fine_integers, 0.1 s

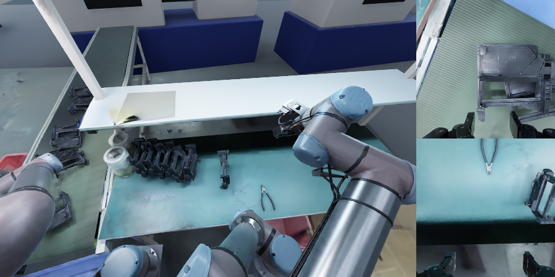R 375 -342 420, 46 -1 -89, 0 100 -1, 87. L 286 753 165, 15 10 -98, -57 82 0, 49. Camera -49 -9 926, 64 -3 -77, -5 -100 0
37516,-34247,42006,-69,26592,-117,8699,28602,75293,16539,-8841,28326,775,4865

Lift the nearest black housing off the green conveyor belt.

37516,-34247,42006,-69,26592,-117,8760,28484,75484,15500,-8943,28325,746,4821
